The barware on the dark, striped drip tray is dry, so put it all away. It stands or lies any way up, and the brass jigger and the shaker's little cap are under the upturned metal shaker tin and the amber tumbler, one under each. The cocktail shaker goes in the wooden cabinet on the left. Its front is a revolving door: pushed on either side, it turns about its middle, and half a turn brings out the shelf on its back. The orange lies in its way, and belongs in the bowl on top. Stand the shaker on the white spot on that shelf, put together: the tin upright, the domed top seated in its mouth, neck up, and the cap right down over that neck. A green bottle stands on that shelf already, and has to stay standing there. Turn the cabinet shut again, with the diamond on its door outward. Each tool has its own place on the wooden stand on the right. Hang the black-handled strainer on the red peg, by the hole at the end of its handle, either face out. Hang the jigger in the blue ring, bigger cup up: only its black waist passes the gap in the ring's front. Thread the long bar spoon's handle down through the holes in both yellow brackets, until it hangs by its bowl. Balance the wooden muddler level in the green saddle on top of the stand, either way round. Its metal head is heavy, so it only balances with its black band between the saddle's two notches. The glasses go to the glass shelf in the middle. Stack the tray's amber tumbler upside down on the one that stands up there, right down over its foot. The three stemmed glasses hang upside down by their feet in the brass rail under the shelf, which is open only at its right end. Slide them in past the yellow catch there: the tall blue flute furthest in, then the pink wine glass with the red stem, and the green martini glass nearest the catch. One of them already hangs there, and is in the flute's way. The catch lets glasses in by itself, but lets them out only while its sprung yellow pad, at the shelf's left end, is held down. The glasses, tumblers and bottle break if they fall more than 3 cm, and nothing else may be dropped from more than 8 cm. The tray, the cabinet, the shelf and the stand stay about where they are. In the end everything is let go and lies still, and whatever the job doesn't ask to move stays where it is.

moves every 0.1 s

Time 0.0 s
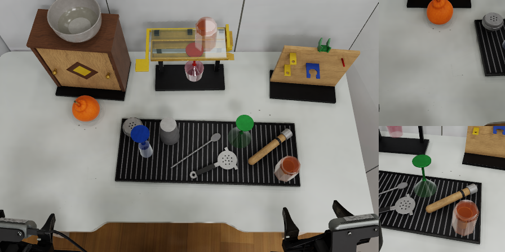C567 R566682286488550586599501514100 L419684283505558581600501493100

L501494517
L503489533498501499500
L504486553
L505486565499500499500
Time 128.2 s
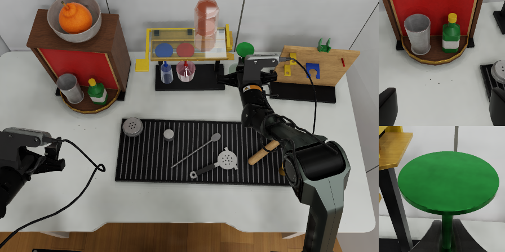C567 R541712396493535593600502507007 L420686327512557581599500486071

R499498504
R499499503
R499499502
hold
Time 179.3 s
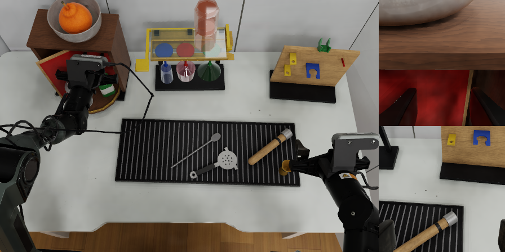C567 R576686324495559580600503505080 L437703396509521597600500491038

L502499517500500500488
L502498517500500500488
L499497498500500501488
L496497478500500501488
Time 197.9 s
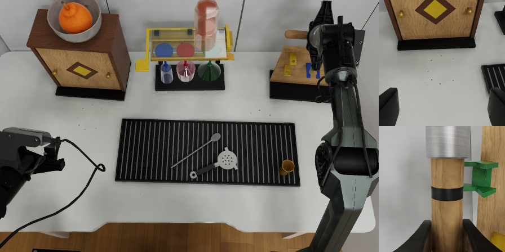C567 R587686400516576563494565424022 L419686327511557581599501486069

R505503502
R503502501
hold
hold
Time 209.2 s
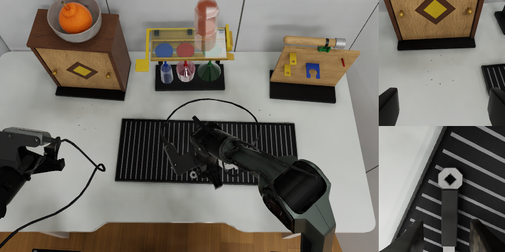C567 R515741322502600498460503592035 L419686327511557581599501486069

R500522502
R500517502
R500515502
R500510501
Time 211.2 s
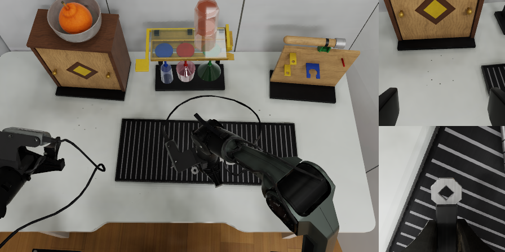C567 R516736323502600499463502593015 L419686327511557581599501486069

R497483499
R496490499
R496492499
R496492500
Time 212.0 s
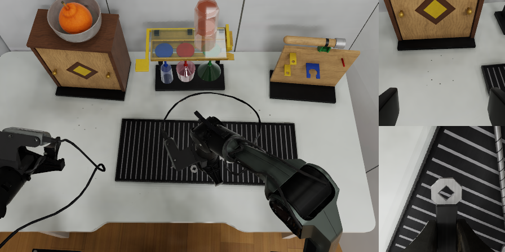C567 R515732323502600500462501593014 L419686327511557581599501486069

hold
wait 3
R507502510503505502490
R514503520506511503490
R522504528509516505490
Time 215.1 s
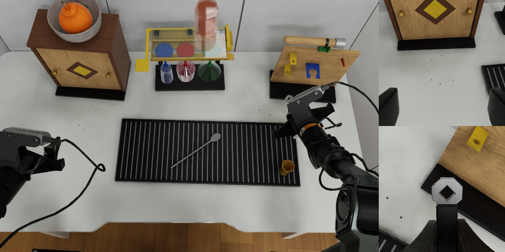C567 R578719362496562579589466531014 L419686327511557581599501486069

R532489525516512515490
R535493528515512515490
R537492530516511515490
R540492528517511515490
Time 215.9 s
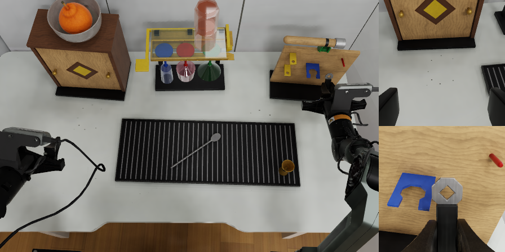C567 R603716379505534594600493497015 L419686327511557581599501486069

R538494509516507512490
R524496505511504508490
R511497503507501504490
R503498501504499501490
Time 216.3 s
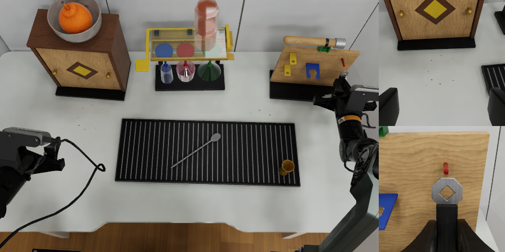C567 R610715381508525596600502491015 L419686327511557581599501486069

hold
hold
hold
hold
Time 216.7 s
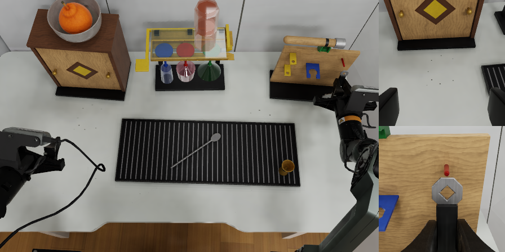C567 R610714381507523597600502492015 L419686327511557581599501486069

hold
hold
hold
hold
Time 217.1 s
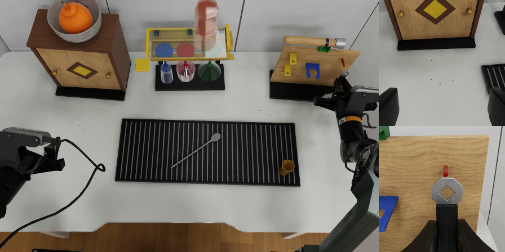C567 R610714381507523597600502492015 L419686327511557581599501486069

hold
R499498503
R498496507
R498496509
R498498509
R498501508
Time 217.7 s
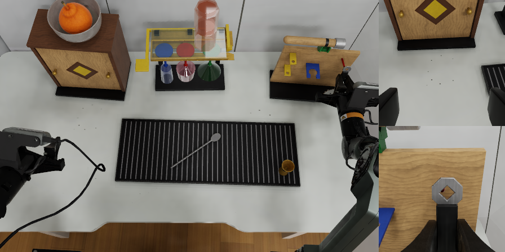C567 R611712383507521598600502492015 L419686327511557581599501486069

R497503507
R497505504
R497505502
R497504501
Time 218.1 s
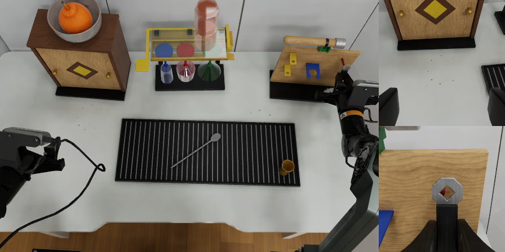C567 R611712384507521597600502492015 L419686327511557581599501486069

R497503501
R497503501
R498502501
hold
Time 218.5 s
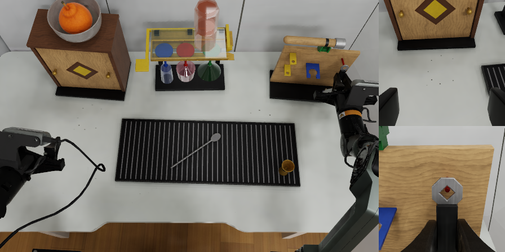C567 R610713384507523597600502493015 L419686327511557581599501486069

hold
hold
hold
R500500501
R500500502
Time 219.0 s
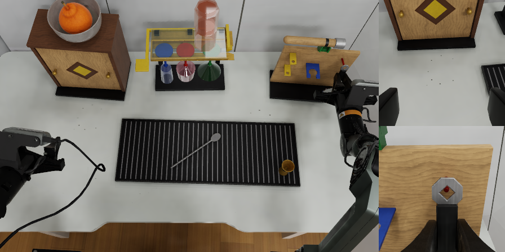C567 R611713385507523597600502492015 L419686327511557581599501486069

R500500503
R500501503
R500502503
R500503503
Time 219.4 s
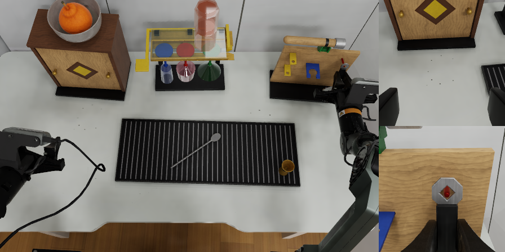C567 R611713386507522597600502492015 L419686327511557581599501486069

R500503502
R501502502
R501502502
R501502503
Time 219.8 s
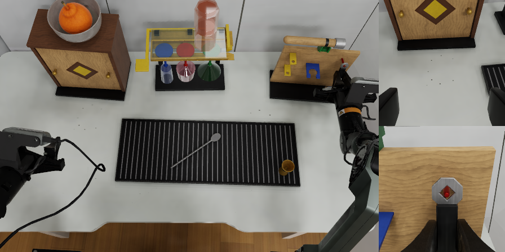C567 R611713386507523597600502492015 L419686327511557581599501486069

R500502502
hold
hold
hold
R500502503
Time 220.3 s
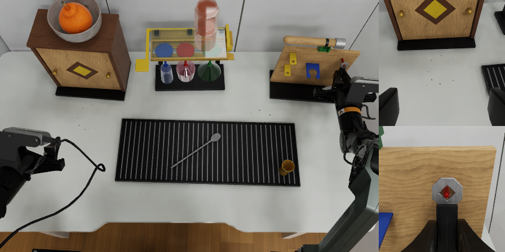C567 R611714387507523597600502492015 L419686327511557581599501486069

R500502505
R501502507
R501503508
R501503505
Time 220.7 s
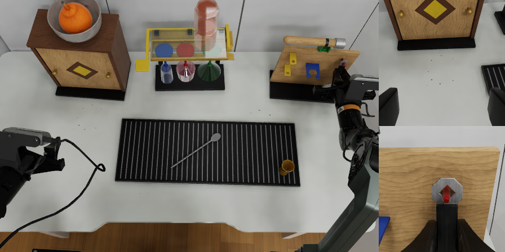C567 R611714389507523597600502492015 L419686327511557581599501486069

R500502502
hold
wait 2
R500500500499500500520
R500500500499500500520
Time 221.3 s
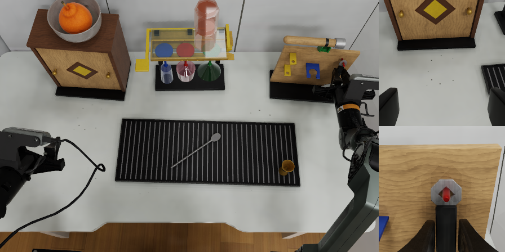C567 R611715389507523597600502492025 L419686327511557581599501486069

R500500500500500500516
hold
hold
hold
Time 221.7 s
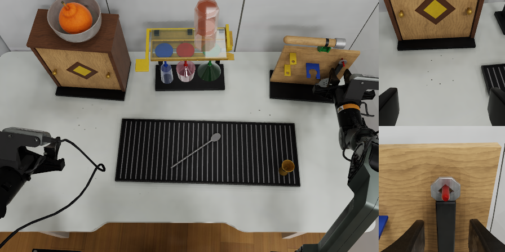C567 R611715390507523597600502492034 L419686327511557581599501486069

hold
hold
hold
hold
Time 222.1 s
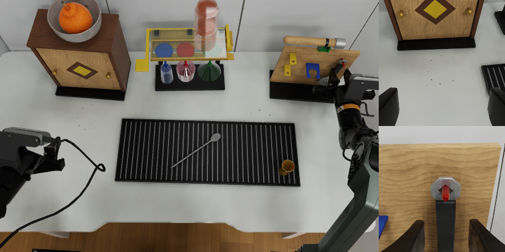C567 R611715390507523597600502492034 L419686327511557581599501486069

hold
hold
hold
hold
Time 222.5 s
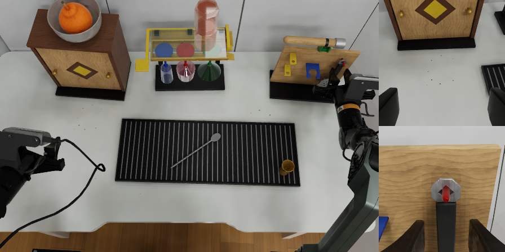C567 R611715390507523597600502492034 L419686327511557581599501486069

hold
hold
hold
hold
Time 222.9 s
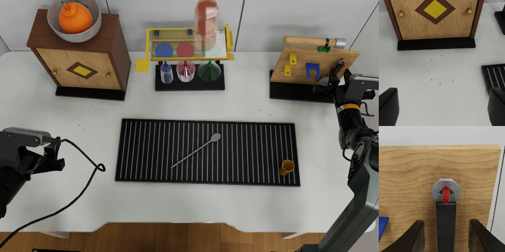C567 R611715390507523597600502492034 L419686327511557581599501486069

hold
hold
hold
hold
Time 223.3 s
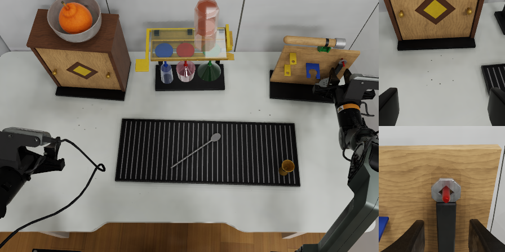C567 R611715390507523597600502492034 L419686327511557581599501486069

hold
hold
hold
hold
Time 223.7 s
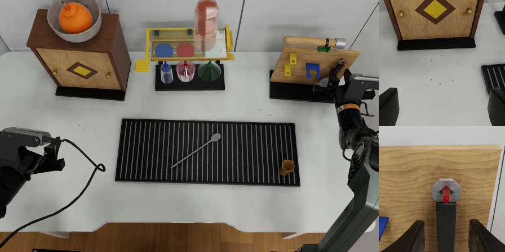C567 R611715390507523597600502492034 L419686327511557581599501486069

hold
hold
hold
hold
hold
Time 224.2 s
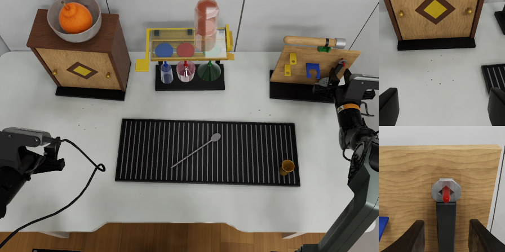C567 R611715390507523597600502492034 L419686327511557581599501486069

hold
hold
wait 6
R499498487
R499495474
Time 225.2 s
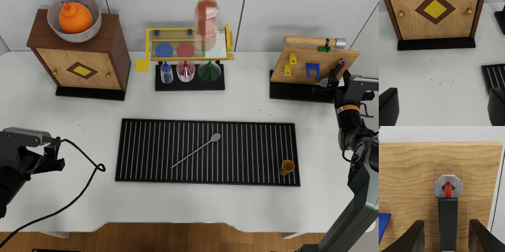C567 R610715388507524597600503492034 L419686327511557581599501486069

R496493466497501500500
R496491466495502499500
R489494472489503498521
R482501476483503498521
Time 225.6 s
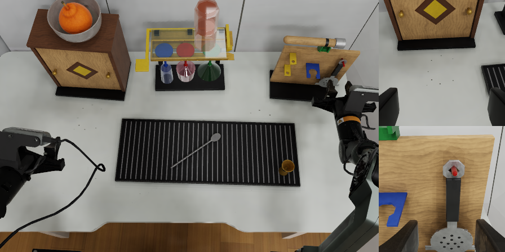C567 R607713377509530595600501490049 L419686327511557581599501486069

R479507475478503499512
R475510472476503500500
R475512465476503501500
R474513460476503501500
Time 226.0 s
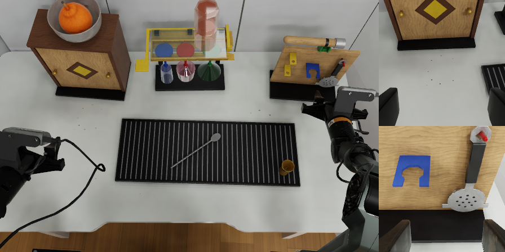C567 R599714368511552585599498488055 L419686327511557581599501486069

R472513455475502502500
R471513451475502502500
R470512446475501503500
R470512443475501504500
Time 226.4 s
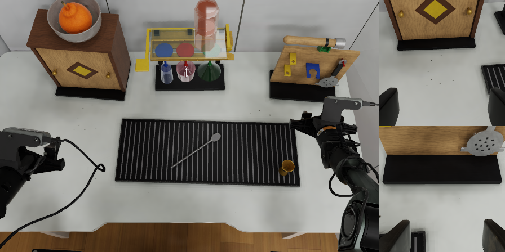C567 R589717353511572569599496489055 L419686327511557581599501486069

R469512440476499505500
R469512438476498505500
R469511436477497505500
R470509435477496505500
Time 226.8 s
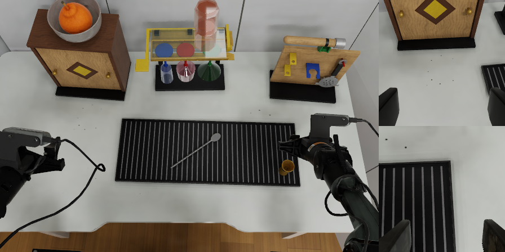C567 R579719334505587549600498492055 L419686327511557581599501486069

R474507441479497505500
R477506447482497505500
R486504465488498503500
R493503480493499502500
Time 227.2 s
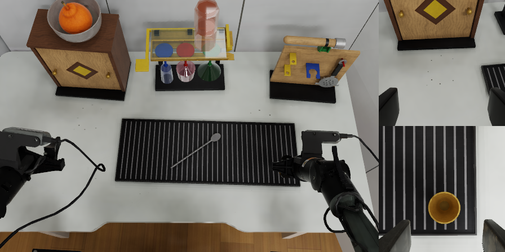C567 R573720320500594535600502496055 L419686327511557581599501486069

R498501491496500501500
R499501495
R499501496
R500500496
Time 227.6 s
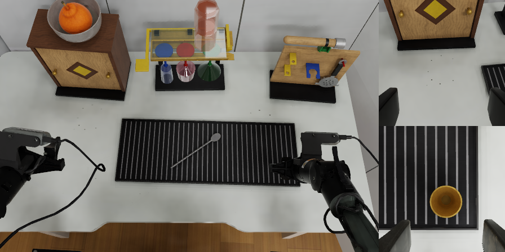C567 R572721319500594533600502496055 L419686327511557581599501486069

R500500497
hold
hold
hold
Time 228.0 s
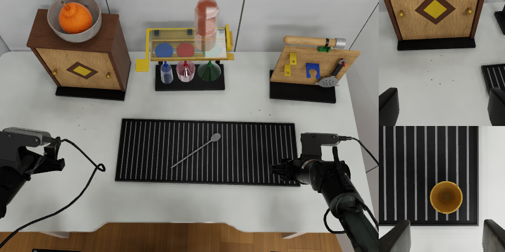C567 R572721318499595532600502496055 L419686327511557581599501486069

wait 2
R500510505
R500520509501500499500
R500529513
R500534513
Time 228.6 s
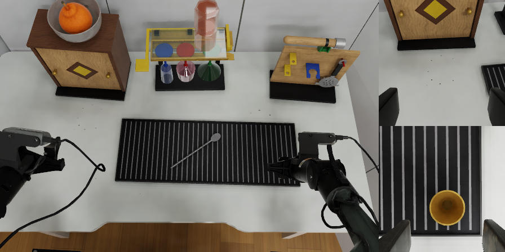C567 R572726321500594533600502495055 L419686327511557581599501486069

R501529511
R501524508
R501520506
R501518505
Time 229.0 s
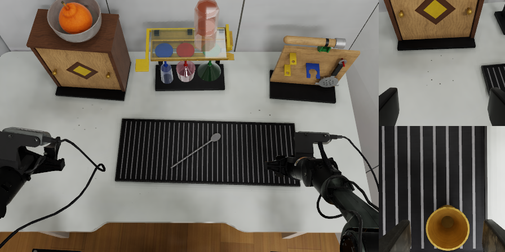C567 R572733324500594533600502495055 L419686327511557581599501486069

R501513503
R500509501
R500506499
R501506498
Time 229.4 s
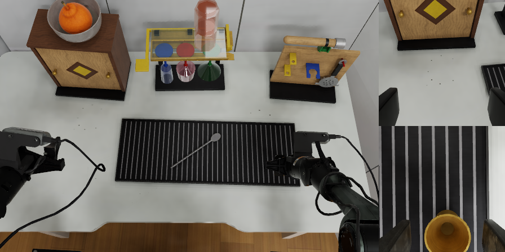C567 R572734325500594533600502495055 L419686327511557581599501486069

R501505498500499500494
R500505498500499500494
R500504498500499500488
R500503499499500500488
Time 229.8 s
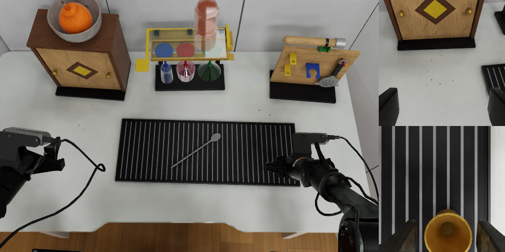C567 R572735324500594533600502496043 L419686327511557581599501486069

R500502500500500500488
R500500500500500500488
R500500501500500500488
R500500500500500500488
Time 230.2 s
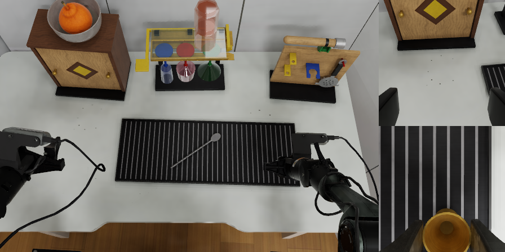C567 R572735324500594533600502496036 L419686327511557581599501486069

R500500500500500500494
R500500500500500500494
R500489501500500500494
R500478501500500500504
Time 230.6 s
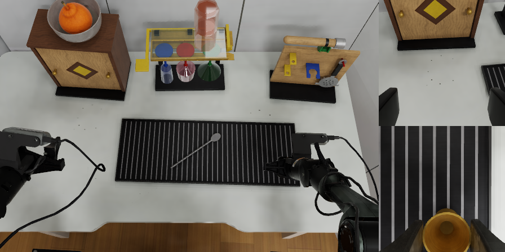C567 R572735324500595532600501496036 L419686327511557581599501486069

R500468501
R500462503
R500463502
R500466501
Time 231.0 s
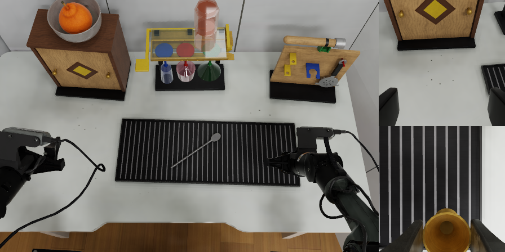C567 R572725324500595532600501496036 L419686327511557581599501486069

R500476500
R499485501
R499492501
R500493502
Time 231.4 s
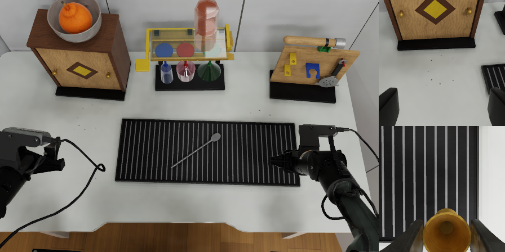C567 R573722324500595532600501496036 L419686327511557581599501486069

R500493503
R500493503
R500494502
R500496501
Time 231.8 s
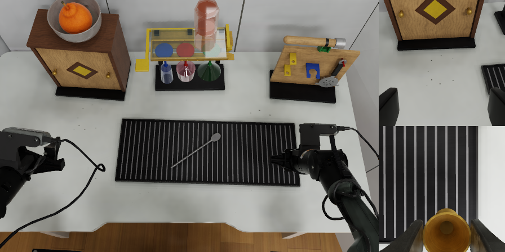C567 R573721324500594533600501496036 L419686327511557581599501486069

hold
hold
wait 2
R504494516501502500500
R508489532501503500500
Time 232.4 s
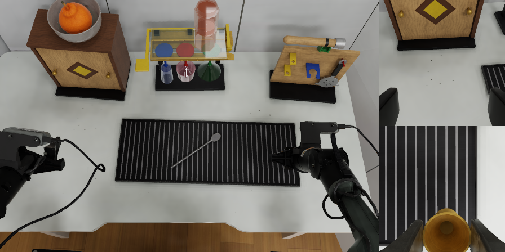C567 R573719327500594534600501496036 L419686327511557581599501486069

R513484549500504500500
R516485556499505500500
R519487559498504500500
R521489559498504500500
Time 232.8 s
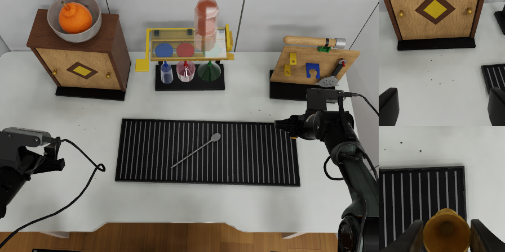C567 R577712347501593536600501492036 L419686327511557581599501486069

R524492559498504500500
R526494559498505500500
R529498558498505500500
R531500557498505500500
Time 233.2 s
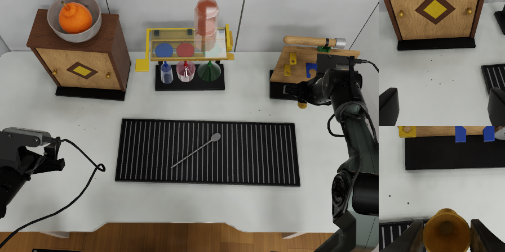C567 R585708368503593536599501487036 L419686327511557581599501486069

R529504548498504500500
R527506539498504501500
R517507521498503501500
R510507508
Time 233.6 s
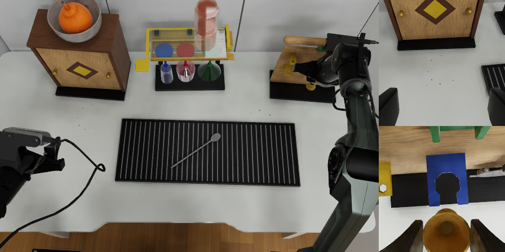C567 R591709381504594535599502484036 L419686327511557581599501486069

R504507501
R503506500
R503505500
R503505499
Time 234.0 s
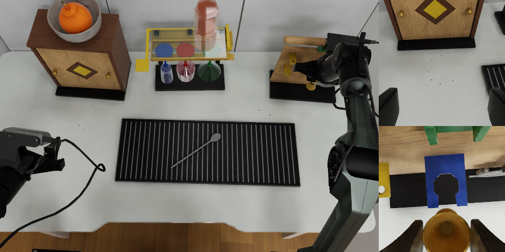C567 R592709381504594534599502484036 L419686327511557581599501486069

R502505499
R502503499
R501502500
hold
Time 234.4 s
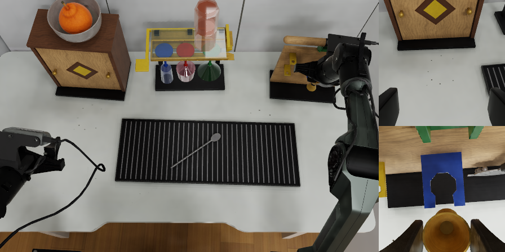C567 R592710381504594534599502483036 L419686327511557581599501486069

hold
hold
hold
R500499504
R500499508
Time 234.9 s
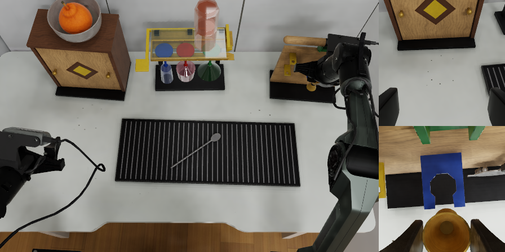C567 R592710381504594534599502483036 L419686327511557581599501486069

R500499511
R499499511
R498499511
R498499511
